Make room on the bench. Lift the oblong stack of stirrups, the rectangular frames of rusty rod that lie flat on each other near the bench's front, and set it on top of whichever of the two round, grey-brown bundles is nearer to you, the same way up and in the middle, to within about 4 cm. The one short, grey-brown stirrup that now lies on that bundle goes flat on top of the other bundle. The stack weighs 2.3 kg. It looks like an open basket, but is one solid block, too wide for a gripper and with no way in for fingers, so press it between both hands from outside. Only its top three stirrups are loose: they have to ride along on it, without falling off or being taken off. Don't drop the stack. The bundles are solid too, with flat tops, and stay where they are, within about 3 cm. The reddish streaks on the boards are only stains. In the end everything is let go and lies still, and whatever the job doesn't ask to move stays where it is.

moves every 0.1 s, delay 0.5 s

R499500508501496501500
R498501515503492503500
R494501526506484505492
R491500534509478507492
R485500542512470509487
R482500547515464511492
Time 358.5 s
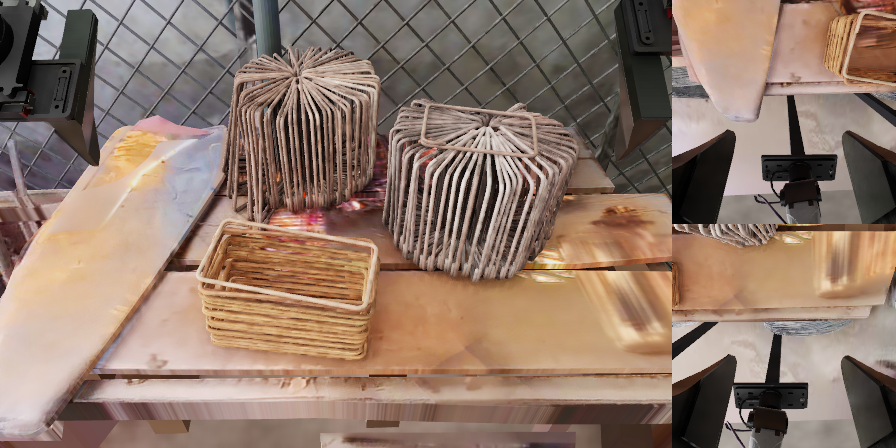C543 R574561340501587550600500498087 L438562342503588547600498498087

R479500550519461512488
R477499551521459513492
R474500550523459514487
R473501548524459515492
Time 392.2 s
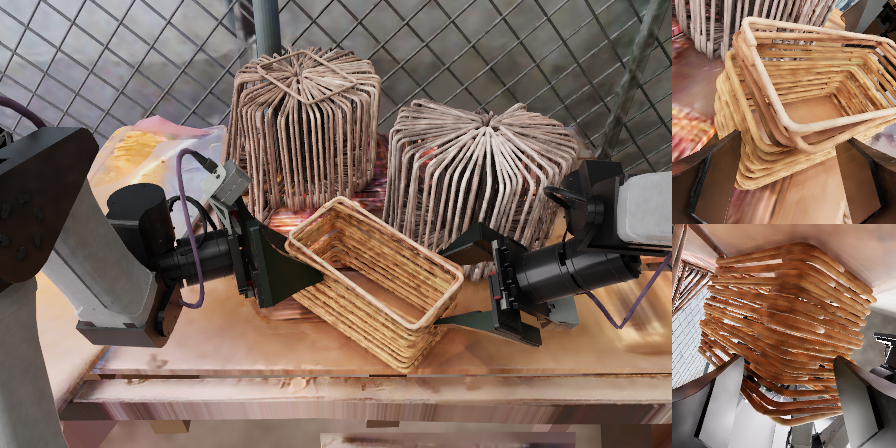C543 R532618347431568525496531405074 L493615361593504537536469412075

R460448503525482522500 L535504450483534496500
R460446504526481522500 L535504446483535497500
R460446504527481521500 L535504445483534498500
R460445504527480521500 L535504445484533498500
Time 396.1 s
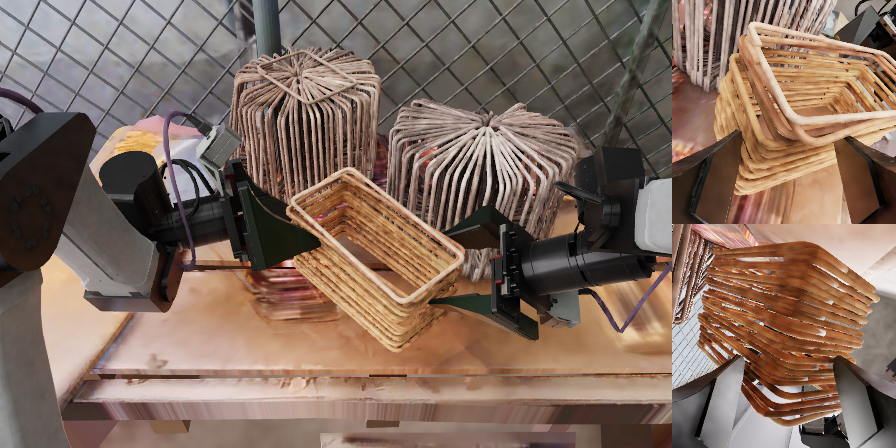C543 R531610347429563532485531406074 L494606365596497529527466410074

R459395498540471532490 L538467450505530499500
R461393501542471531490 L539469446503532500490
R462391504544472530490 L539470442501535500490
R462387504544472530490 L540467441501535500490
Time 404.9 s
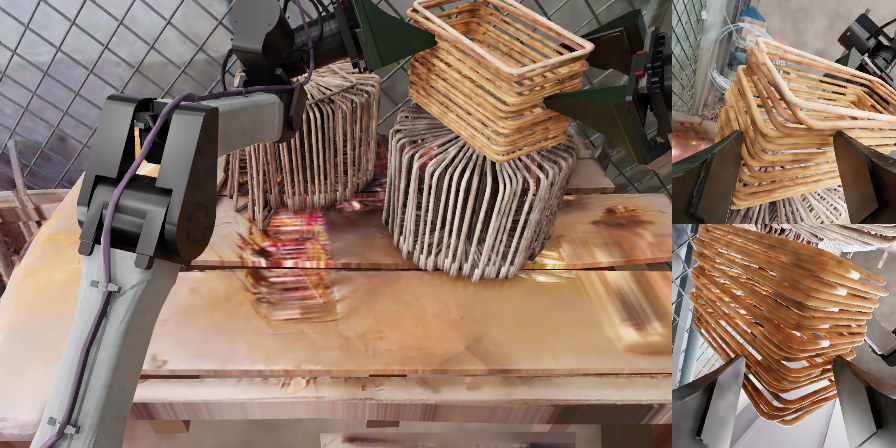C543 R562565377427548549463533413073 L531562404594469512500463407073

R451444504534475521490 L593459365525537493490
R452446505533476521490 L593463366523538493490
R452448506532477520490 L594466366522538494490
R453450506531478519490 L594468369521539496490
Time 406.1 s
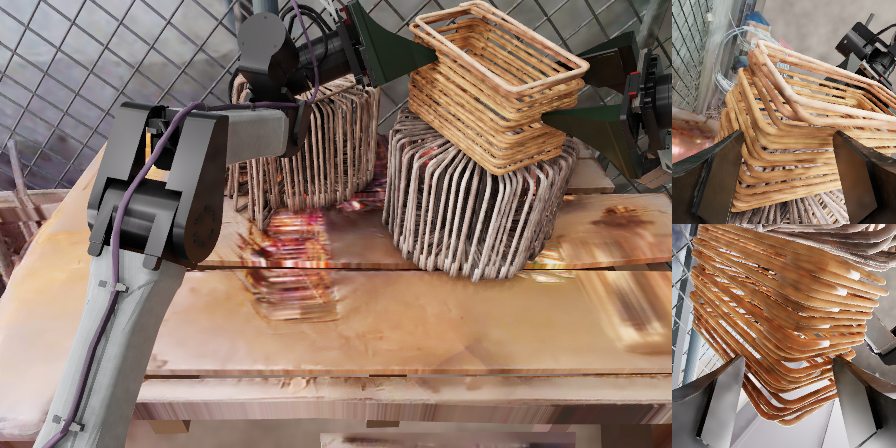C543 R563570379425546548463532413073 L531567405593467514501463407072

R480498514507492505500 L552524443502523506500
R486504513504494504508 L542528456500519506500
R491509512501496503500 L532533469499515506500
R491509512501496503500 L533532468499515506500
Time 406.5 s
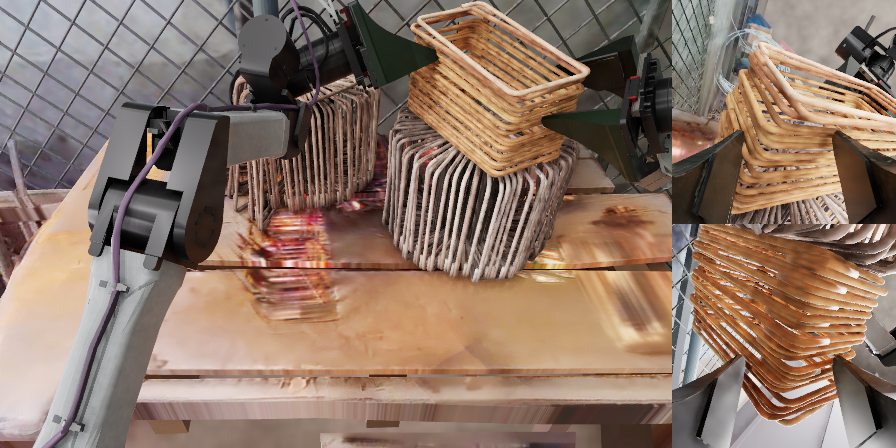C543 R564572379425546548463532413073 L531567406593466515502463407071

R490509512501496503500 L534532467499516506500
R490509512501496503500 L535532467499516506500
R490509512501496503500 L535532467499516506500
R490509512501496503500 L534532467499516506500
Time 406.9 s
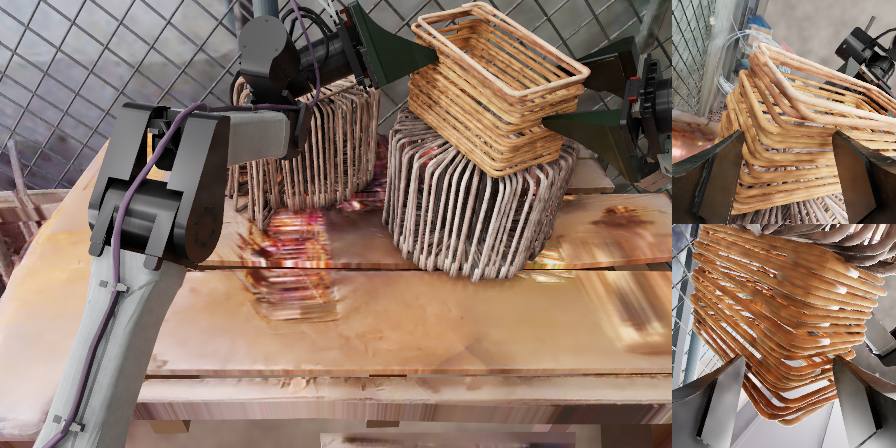C543 R564572379425546548463532413073 L531567406593466515502464407071

R490509512501496503500 L534532467499516506500
R490509512501496503500 L534532467499516506500
R490509512501496503500 L534532467499516506500
R493506510501497502500 L524525477500511504500
R497503509500499502500 L514517487502507503500
R501503508499500502514 L506515494503504502514
R504502507499501501500 L499512501503501501500
R506502507499501501510 L498511501503501501511
R508501506 L497509502
R513500504 L493504501503500502500
R517498502 L489499500503499503500
R524497500 L482491500504498505500
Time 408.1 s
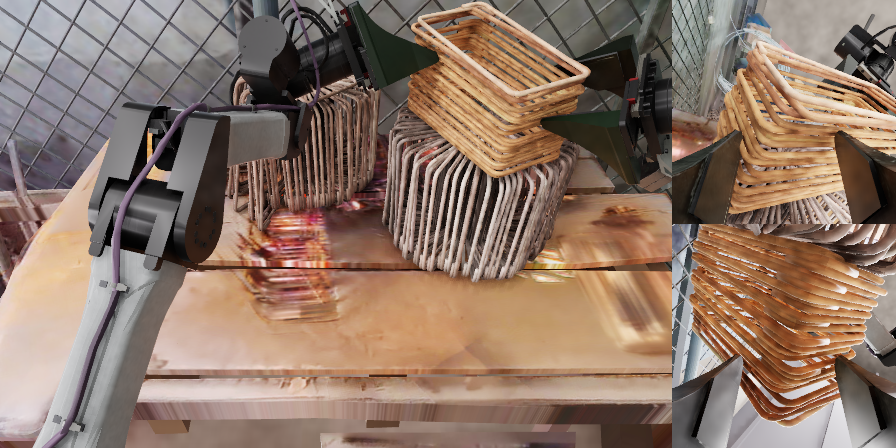C543 R563572379425546548463531412086 L532567405593467514501464407085

R529498498 L476482500504497506500
R528499496 L476472498506497506500
R525499495 L478469496506497505500
R518500495 L484478496504498505500
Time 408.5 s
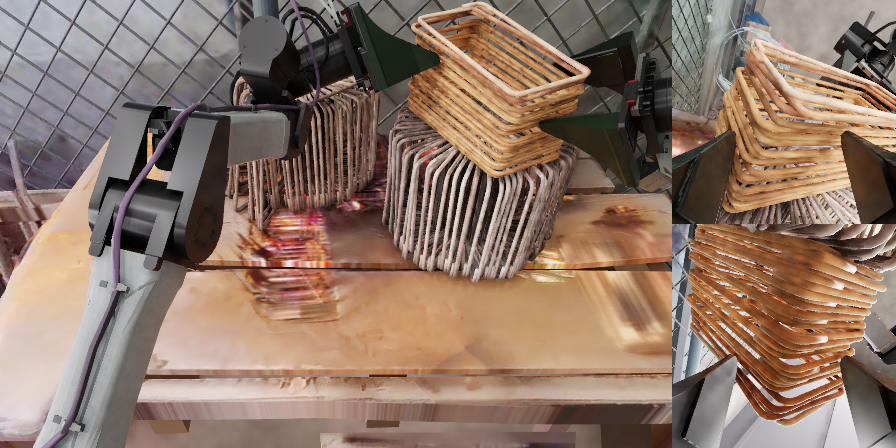C543 R564570378425546547463531412086 L531568405594467514502465406086

R514500497 L489490497502499505500
R509502499500498503500 L494500499500500504500
R507503502 L497505499499501503500
R507504503 L498504499
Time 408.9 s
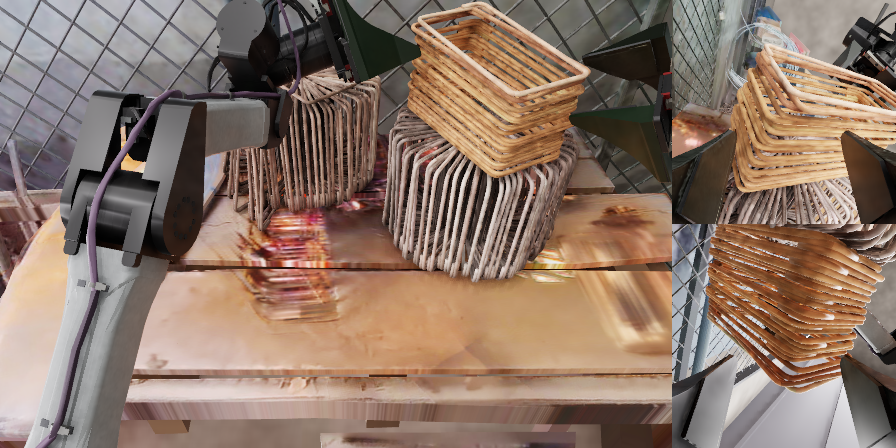C543 R572568377426547549462531413086 L524562406594471517508470405086

R507504505 L499502498
R507503505 L498501498
R508503506 L498501498
R507502506 L498501498
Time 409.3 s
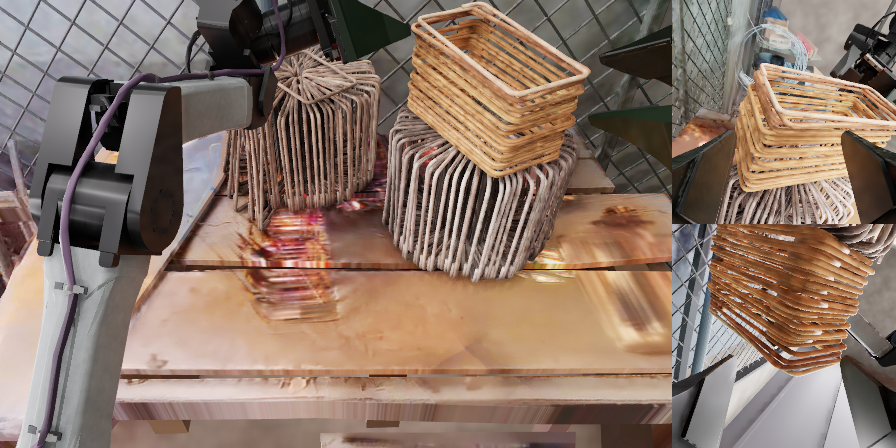C543 R574567375426547547464531412086 L521559406595473518510472405086

R508503506 L498501498
R508503506 L498501499
R508503506 L498501499
R508503506
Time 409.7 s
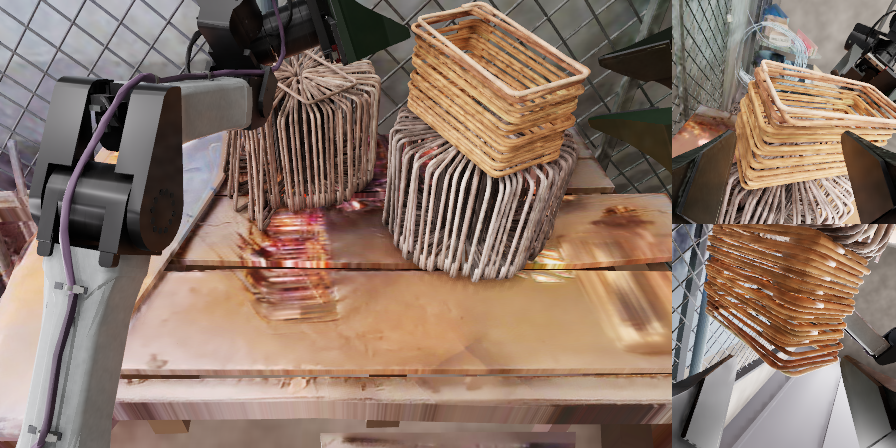C543 R574568374425547547464531412086 L521559405595474518510472405086

R508503506
R508502506
R506502505
R503500503
R500498502
R500498502
R500499502 L501498499
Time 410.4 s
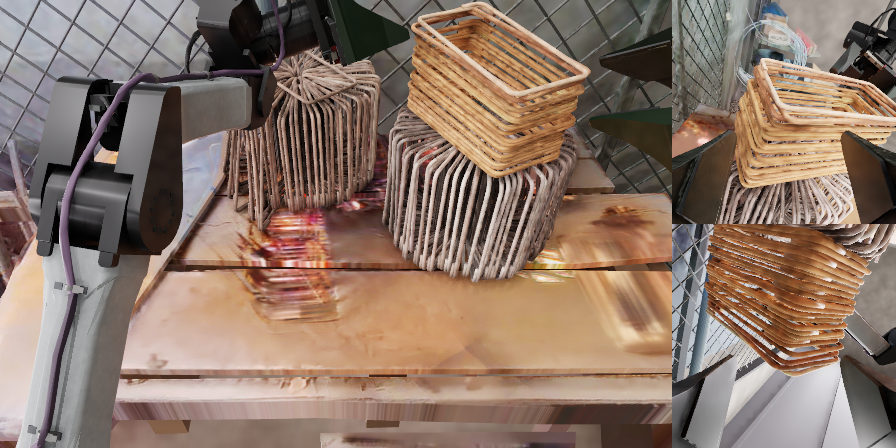C543 R575569375425547547464530412086 L521559405595474517510472405086

R500499502 L501498499
R501499502 L500498499
R500499502
R501499502 L500498499
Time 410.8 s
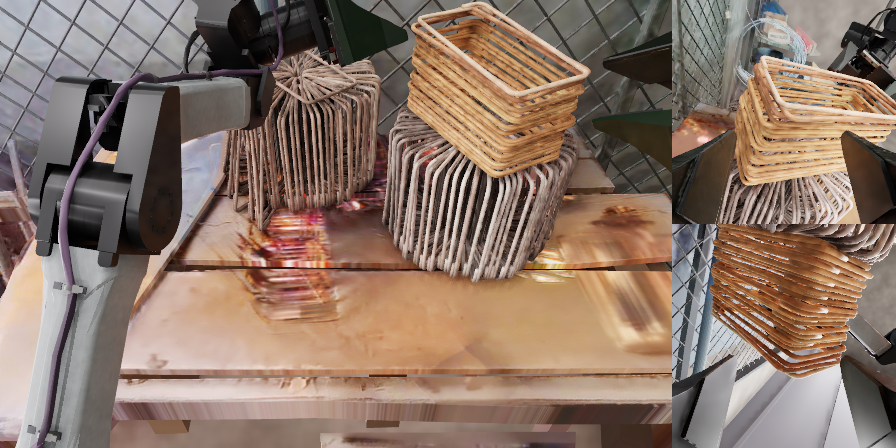C543 R575569375425546547463530412086 L521560405595475517510471405086

R501499502 L500498499
R500499502 L501498499
R500499502 L501498499
R500499502 L500498499
R501499502
R500499502 L500498499
R500499502 L500498499
L501498499
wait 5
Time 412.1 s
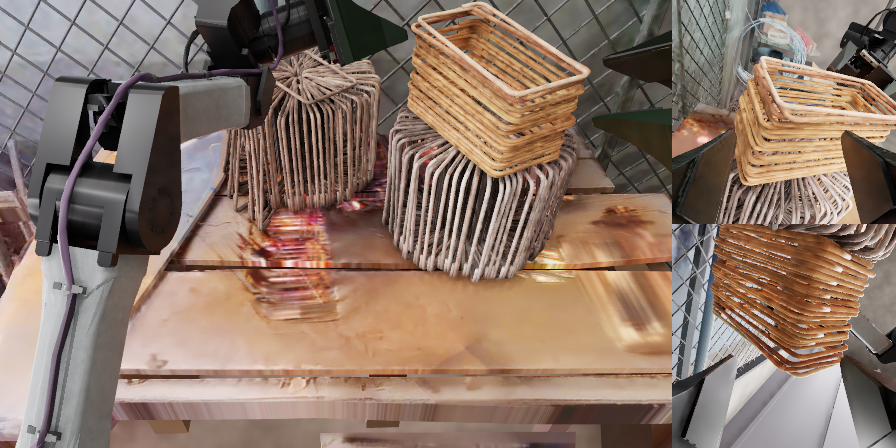C543 R575568376424545547463530412086 L521559405595475517510471405086

done
